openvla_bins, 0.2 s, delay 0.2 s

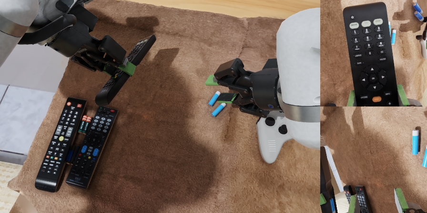R 118 -36 735, -61 -4 79, 58 65 48, 48. L -80 -76 765, 71 45 54, 64 -8 -77, 51. Camera 750, 0 -49 -87

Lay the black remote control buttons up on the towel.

130 132 134 118 157 124 91 119 118 149 147 97 141 34
